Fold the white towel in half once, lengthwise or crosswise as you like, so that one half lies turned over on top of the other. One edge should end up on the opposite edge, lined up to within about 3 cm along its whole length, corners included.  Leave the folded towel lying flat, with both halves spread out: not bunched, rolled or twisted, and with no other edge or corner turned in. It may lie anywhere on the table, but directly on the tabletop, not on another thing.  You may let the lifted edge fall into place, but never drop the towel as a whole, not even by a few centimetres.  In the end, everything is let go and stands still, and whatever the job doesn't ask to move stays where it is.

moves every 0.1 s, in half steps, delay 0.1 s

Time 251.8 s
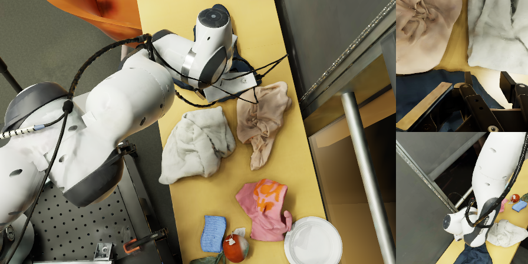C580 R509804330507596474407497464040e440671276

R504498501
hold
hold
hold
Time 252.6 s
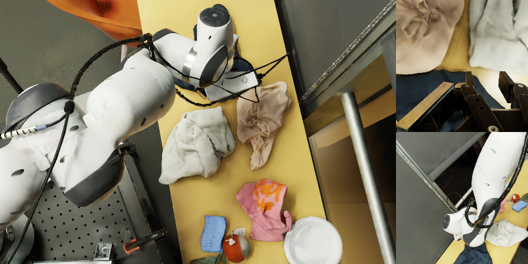C580 R510805330506596473407496464028e441674276

R531608475
R537612476
R538606480
R537586488503498494500
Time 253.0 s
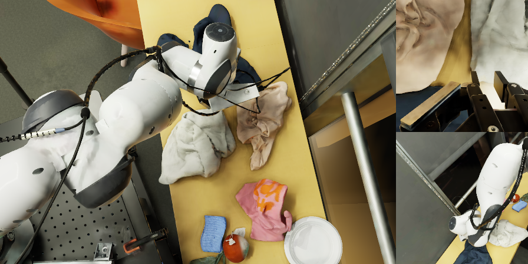C580 R512820324504596472407494465026e443684275

R533570496503498494500
R530550501503498492500
R526540501503498494500
R516536499
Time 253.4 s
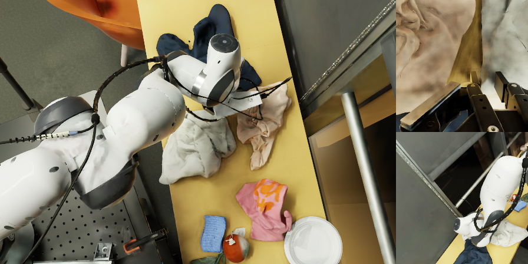C580 R516826324505596473407495465026e443692275

R509534495
R501534494
R499532494
R497532493
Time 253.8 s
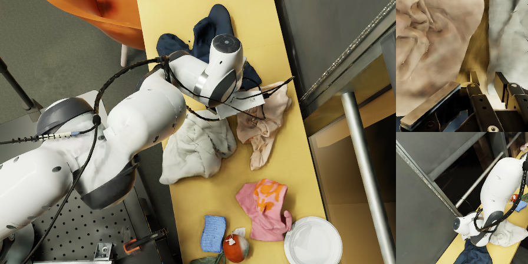C580 R517826324506596473407496464026e443694275

R497532493
R497532493500500498474
R497532493500500498474
R497532495500500498477
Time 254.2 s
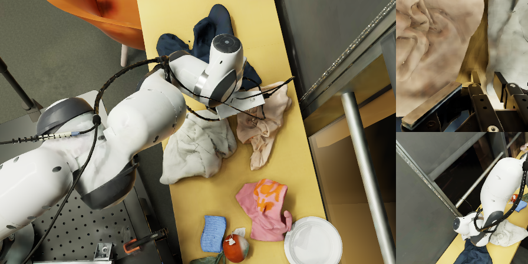C580 R517826324505596473407495465014e443694275

R496534497501498496487
R498534498501498496491
R498534498501498496491
R496534497501498496491
R496534497
R496534497
R496534497
R496534497
R495518495513498498491
R493504493522496500491
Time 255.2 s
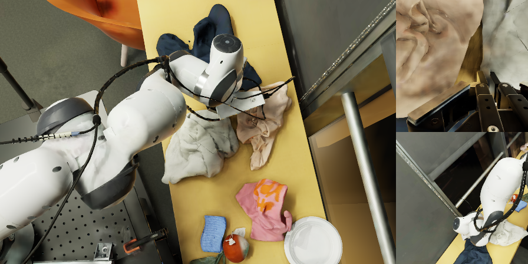C580 R517826324506596474407496464009e444692273

R490490488532494502491
R480474484540492503491
R470458474544488506491
R459442468546486506491
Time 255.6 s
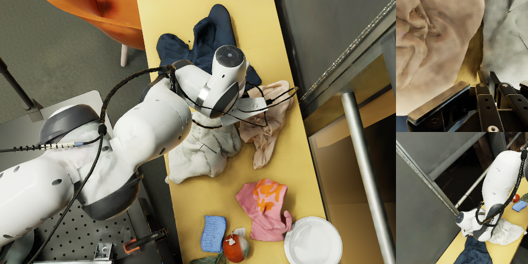C580 R519825324506599489408502462009e447687267

R451422465540486505491
R449406467532488502491
R448394471525490498491
R449390477519492495491
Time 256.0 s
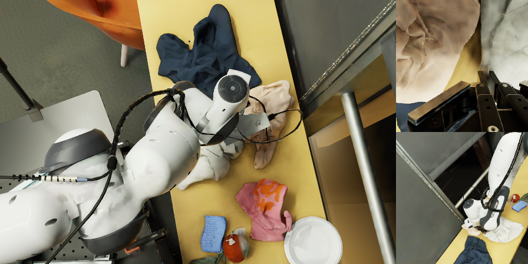C580 R518817321505599509410508458009e451676255

R452414482513494496491
R458440485507496497491
R462466485
R468480486
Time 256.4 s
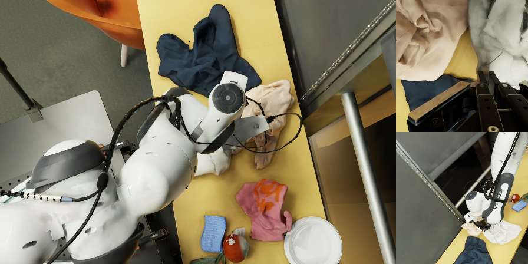C580 R515808320506599514411512457009e451668250

R474486487
R478486488
R482484487
R484484487
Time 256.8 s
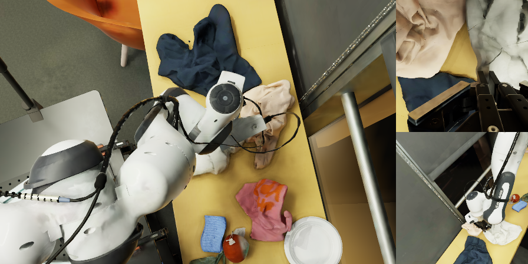C580 R514808320506599514411512456009e450666249

R484484487
R484484487
R484484487
R484484487
R482486485
R482492487
R484498489
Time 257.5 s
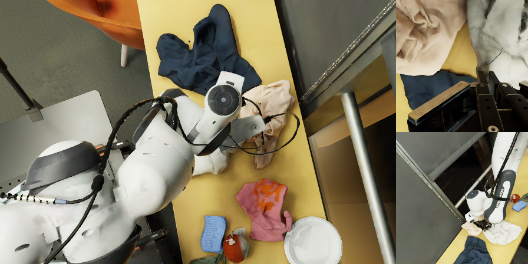C580 R514806319507599515411513456009e450664249

R487504492
R489506494
R491508494
R492508497
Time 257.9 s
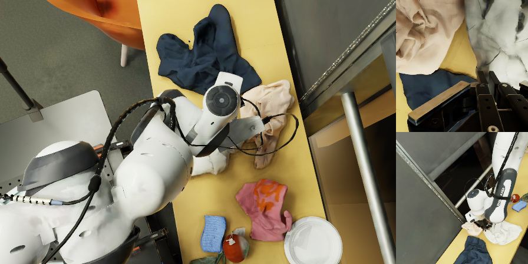C580 R513806319507599515411513456009e450663249

R492508497
R492508497
R492508497
R492508497
R494506497
R496504499
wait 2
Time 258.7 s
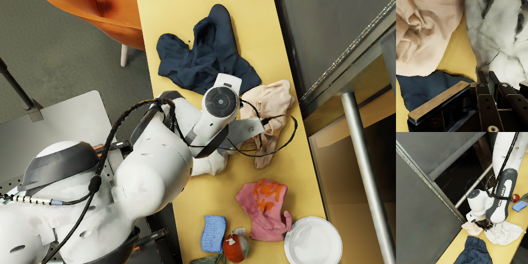C580 R512806318507599515411513456009e450663249

hold
R498472502504500499492
R496442499507498495492
R491418492512496492492
R486402485516494493492
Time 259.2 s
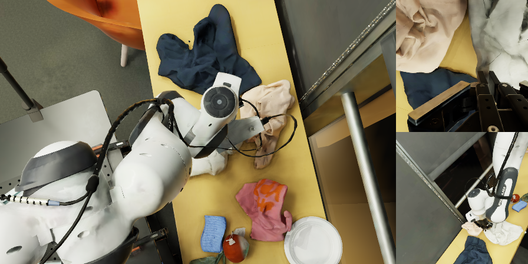C580 R513802319509598517412516456009e448659247

R472404473516490491492
R460412463516486491492
R448434450514482490492
R439450445514480492492
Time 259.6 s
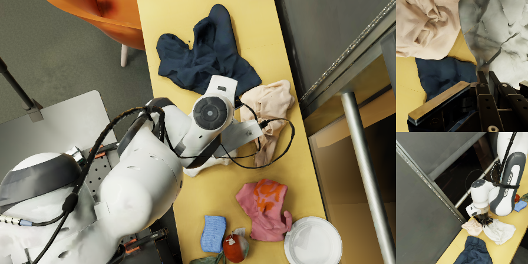C580 R510790315514596525414524455009e445650241

R435470440512482492492
R435484440510484490492
R437498444508486491492
R441510445506486491492
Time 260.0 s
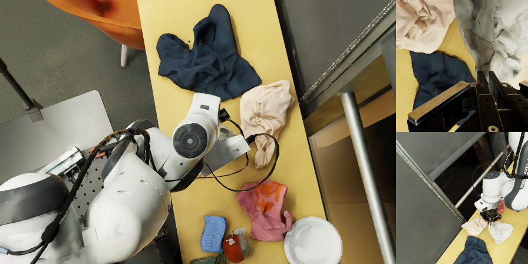C580 R500788305516593532418531451009e443644234

R448522450503488494492
R453532453503488494492
R460540461501490496492
R467544468501492496492
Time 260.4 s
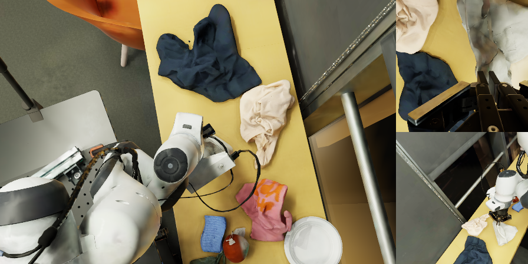C580 R493792297516593533420532450009e442644234

R472548477501492496492
R476552484501490496492
R481556491500490498492
R487558496500490500492
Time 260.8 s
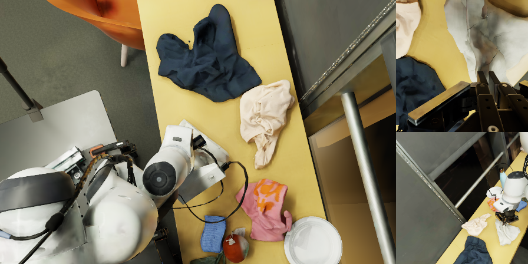C580 R488798292517593533421533449009e443645236

R490558498500490500492
R492556497500488498492
R491548492498486498492
R488542488498484498492
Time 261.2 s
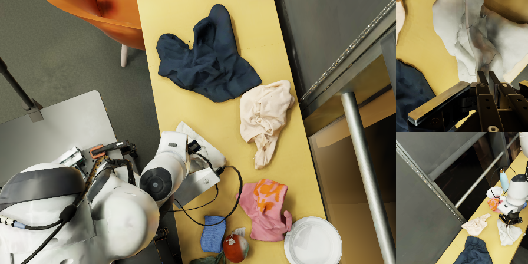C580 R485803290516593533422532446009e445648238

R483538483496484497492
R476540474496484499492
R469544468496482499492
R465546466496482499492
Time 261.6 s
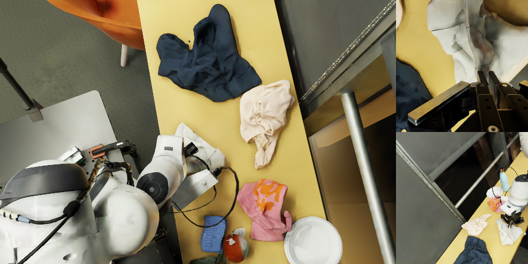C580 R483804287516593534426534442009e445649239

R474544473496486499492
R483540483496488499492
R489536492496490501492
R495534495496492501492
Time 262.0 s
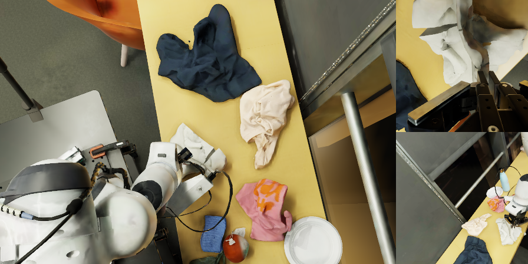C580 R480805285516593534427534440009e446650240

R497534495496494501492
R497534495498494502492
R496534497498494502492e513526496
R496532497498494502492
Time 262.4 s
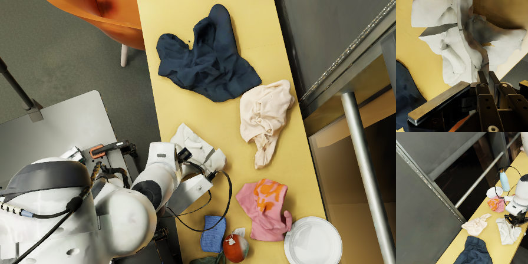C580 R480805285516593534428534440009e445650240

R496532497498494502492
R496532497
R496532497
R496532497
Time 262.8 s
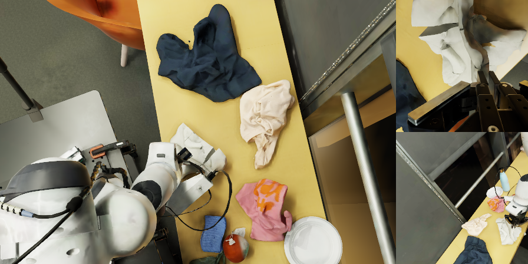C580 R480805285516593534429534439009e445650240

R498532498
R498532498
R498532500
R498532500
R498520500497498504532
